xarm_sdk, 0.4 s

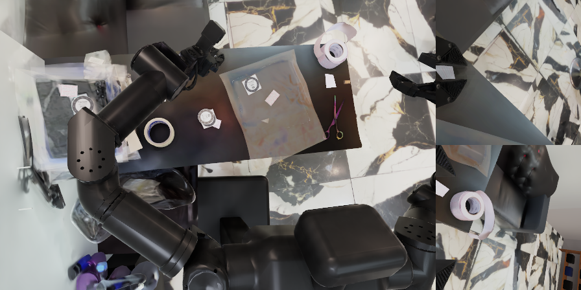R 509 -347 203, 71 41 -58, 50 -86 0, 103. L 595 169 19, 48 -45 -76, -69 -72 -1, 18. Camera 216 247 866, 8 -9 -99, 0 -100 9
right.set_servo_cartesian([509.1, -347.5, 202.6, -179.6, -54.8, 29.8])
right.set_gripper_position(850)
left.set_servo_cartesian([594.8, 169.3, 18.7, -179.3, -40.9, -44.0])
left.set_gripper_position(148)

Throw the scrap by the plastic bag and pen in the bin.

right.set_servo_cartesian([509.2, -347.7, 202.6, -179.6, -54.9, 29.9])
left.set_servo_cartesian([579.0, 176.0, 35.4, -179.6, -40.6, -44.0])
left.set_gripper_position(80)
